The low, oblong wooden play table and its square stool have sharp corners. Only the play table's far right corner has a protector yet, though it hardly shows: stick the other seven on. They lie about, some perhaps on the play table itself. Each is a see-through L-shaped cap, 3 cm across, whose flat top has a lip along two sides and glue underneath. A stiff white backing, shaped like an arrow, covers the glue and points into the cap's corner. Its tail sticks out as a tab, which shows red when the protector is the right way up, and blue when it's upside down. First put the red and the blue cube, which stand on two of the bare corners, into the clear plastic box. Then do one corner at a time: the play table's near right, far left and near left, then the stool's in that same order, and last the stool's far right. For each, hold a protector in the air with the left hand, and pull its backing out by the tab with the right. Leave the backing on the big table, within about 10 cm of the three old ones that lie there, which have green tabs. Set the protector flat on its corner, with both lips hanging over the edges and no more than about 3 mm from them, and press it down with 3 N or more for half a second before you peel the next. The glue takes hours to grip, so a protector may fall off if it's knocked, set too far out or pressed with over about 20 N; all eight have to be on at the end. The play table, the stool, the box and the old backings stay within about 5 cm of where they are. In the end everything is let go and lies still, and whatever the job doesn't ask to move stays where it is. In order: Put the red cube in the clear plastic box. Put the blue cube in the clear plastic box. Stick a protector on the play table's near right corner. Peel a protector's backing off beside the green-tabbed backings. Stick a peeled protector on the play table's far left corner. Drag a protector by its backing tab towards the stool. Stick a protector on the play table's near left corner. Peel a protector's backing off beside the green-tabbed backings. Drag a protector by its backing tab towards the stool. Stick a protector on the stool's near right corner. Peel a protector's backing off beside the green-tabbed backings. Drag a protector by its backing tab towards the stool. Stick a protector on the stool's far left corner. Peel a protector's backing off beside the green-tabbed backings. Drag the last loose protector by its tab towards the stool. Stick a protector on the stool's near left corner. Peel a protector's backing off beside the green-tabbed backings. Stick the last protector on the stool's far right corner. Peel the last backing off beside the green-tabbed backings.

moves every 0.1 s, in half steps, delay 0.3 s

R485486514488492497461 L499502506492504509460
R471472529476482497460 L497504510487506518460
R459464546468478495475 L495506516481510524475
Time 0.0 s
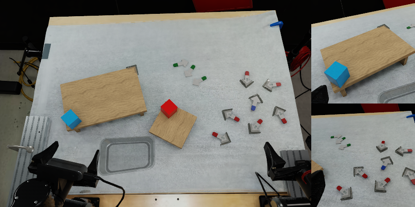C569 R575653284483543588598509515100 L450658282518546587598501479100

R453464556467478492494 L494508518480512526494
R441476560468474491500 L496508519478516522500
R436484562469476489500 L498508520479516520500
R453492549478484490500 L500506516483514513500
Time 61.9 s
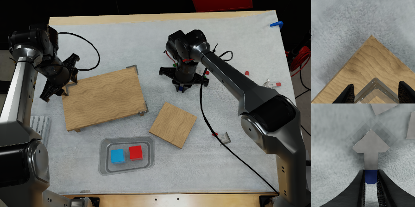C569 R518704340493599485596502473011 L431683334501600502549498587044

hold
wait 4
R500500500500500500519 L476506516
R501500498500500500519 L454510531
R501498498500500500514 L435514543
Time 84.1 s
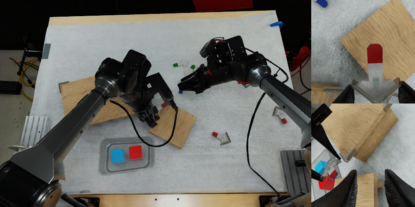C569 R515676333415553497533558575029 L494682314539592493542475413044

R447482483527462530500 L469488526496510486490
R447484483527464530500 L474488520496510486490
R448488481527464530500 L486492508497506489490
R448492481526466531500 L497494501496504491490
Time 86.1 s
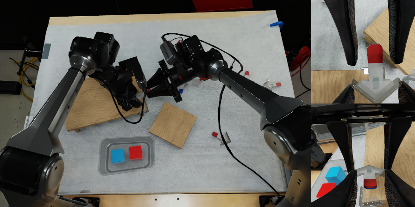C569 R490674326410525464472532591029 L484679322550585486529469410044

R500500496
hold
hold
hold
R500502500500500500472
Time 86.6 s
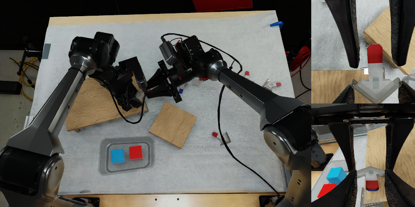C569 R490674326410524463472532590029 L484679322550585486529469410044

R499502502500500500472
R499500502500500500486
R499500502500500500490
R499500502500500500490
R499500502500500500490
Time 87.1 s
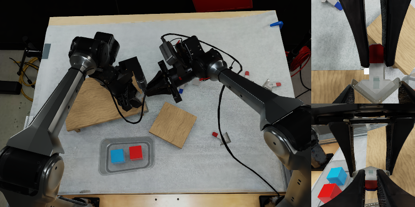C569 R490674326410524463472532590012 L484679322550585486529469410044

R507498504
R515494509
R527488514
R535482519
R548478526
R553476529
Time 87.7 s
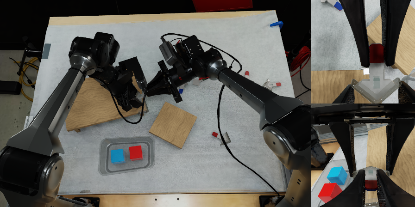C569 R490673325411525462471532590012 L484679322551585486529468410044

R550490537506502497490 L472502488499490509490
R545506545511502490490 L444506476499482518490
R537516543512500488490 L435506473499478521490
R534528545516500484490 L427506473501474522490
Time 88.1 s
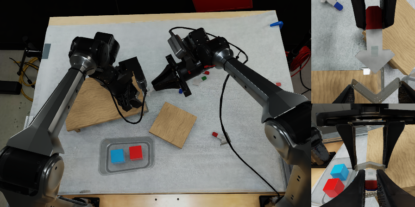C569 R497670329411524463471531590011 L484679322550585486529468410044

R530536548520500482490 L424504471500472523490
R525534545520502482490 L432504474501476522490
R524536546521502480490 L427504473501474522490
R524538549521502480490 L424506471500474523490
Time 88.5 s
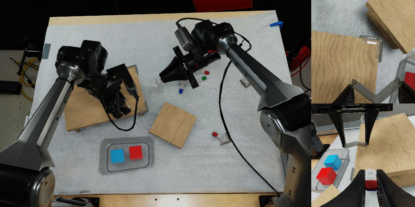C569 R502672336412531464472527592011 L473680316543590490542470414044

R522534545520500482490 L429506474501476522490
R524538546518500481490 L426506472500474523490
R524540549521502480490 L422504468500472523490
R525536545518502481490 L428504472498474522490
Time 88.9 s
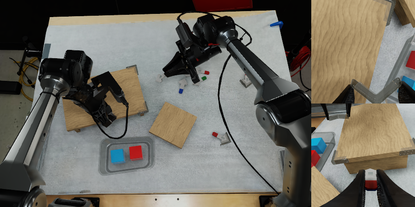C569 R504678343415542469474518595011 L462681311534594495556476421044

R525536545520502482490 L425504470498474522490
R522536545522500483490 L421504465499474525490
R521534540519500483490 L431504468498476522490
R518534536519502483490 L434504470499478521490
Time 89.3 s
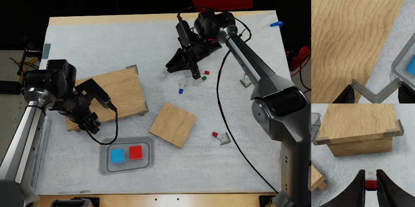C569 R507684350419552473475512596011 L450682306523597499568482429044

R518532532516502484490 L439502473499478518490
R515528530514502488490 L447502476500482516490
R514526524512502491490 L456502481498484515490
R514524520511502493490 L461502484499488513490
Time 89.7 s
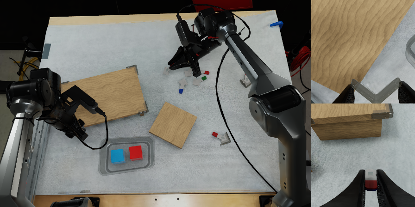C569 R509689355423560477475505597011 L439683301513599500578490439044

R513522517510500492490 L468500488500488512490
R512522514507500492490 L471500490501490510490
R512520512506502494490 L475500492501492510490
R510518511505502496490 L476500493501492510490
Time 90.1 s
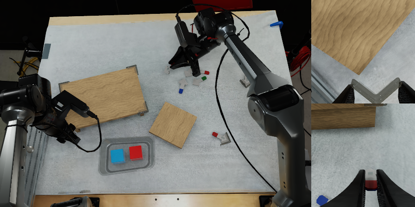C569 R510693357426564481476501597011 L432683298507600500583494445044

R508516510 L477500496501494510490
R509516508 L477498496502494508490
R510516506 L482498499502494508490
R511514504 L486498501501496505490
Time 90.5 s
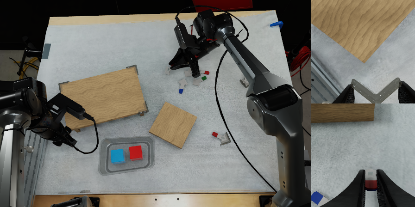C569 R510695358426565481475500597011 L429683296503600500586497448044

R510510506 L491500504
R510508506 L494500503
R510506506 L494500503
R510506506 L492500505
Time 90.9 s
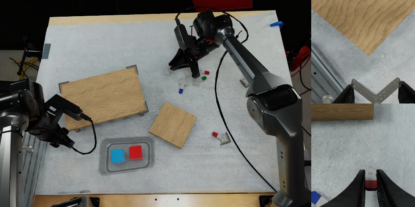C569 R510696358426565482475499597011 L427683295502600500587498450044

R509506505 L495500504
R505504503 L496500502
hold
hold
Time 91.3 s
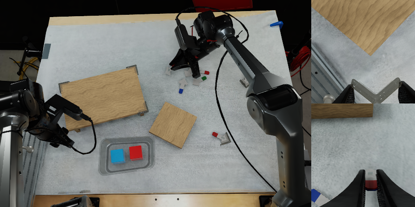C569 R510697359427566482476499597011 L427683295501600500587499450044

hold
R500500500500500500519 L504516509
R500500500500500500519 L507534516
R500498500500500500514 L509542519
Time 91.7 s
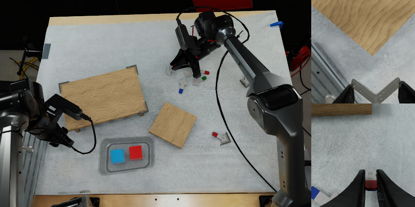C569 R511697359427566483476499597011 L427683295500600500587500450044

R500496500 L512542519
R501472498 L516528521
R501454498 L516516521
R501442498 L516510521
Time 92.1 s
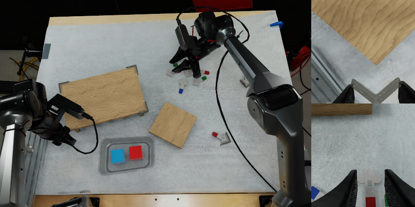C569 R511697359427567483476499597028 L427687297500600501587501451044

R500448500 L510504515
R500448500 L506502513
R500454500 L504500509
R500454500 L503500506
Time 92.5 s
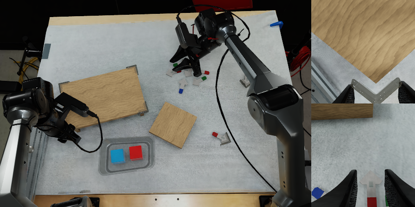C569 R511694359428567482476500597028 L429690300500600500587500451044

R500456500 L503500506
R500458500 L503500506
R501460498 L504500505
R501460498
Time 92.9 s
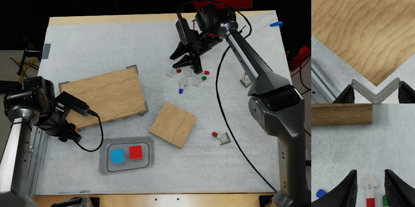C569 R511690359428567482476500597028 L429690300500600500587500451044

R501462498
R500466500
R500472500
R500478500
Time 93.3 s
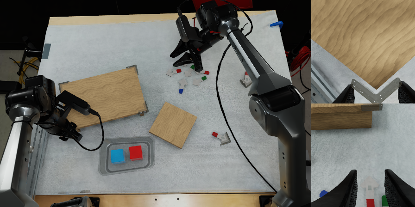C569 R511687359428567482476500597028 L429690301500600500587500451044

R501480498
R501480498
R500482500
R500488500
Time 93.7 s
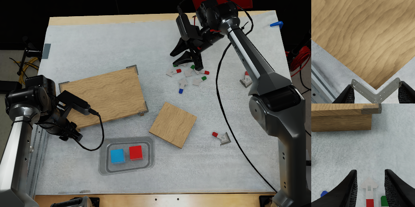C569 R511685359428567482476500597028 L429690301500600500587500451044

R500494500
hold
hold
hold
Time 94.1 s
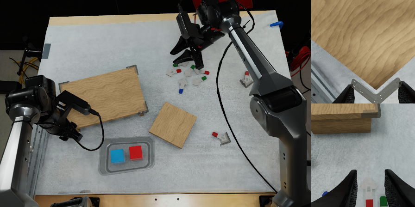C569 R511683359427567483476499597028 L429690301500600500587500451044

R515504497490512494500 L502500504
R531506495482524487500 L506500510
R544510496475534483500 L509500517
R548512498473538482500 L510500518
R548512498473540482500 L508500514
R548512498473540482500 L503500506
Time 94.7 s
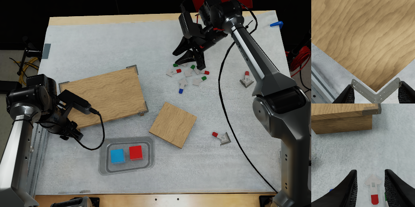C569 R514683358429568484482505598028 L430690302500600500587500451044

R546512497475540483500 L503506506
R546512497475540483500 L503512506
R546512497477542484500 L504522498497502498490
R546512497477542484500 L506530490492502498490
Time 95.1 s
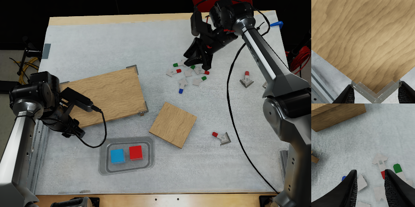C569 R522684357434574488505521598028 L431690303499600499587500451044

R548512498477542484500 L505526491493502496490
R548512498477542484500 L505526491495502497490
R548514498478544487500 L505524491495502497490
R546514497478544487500 L505524491495502497490
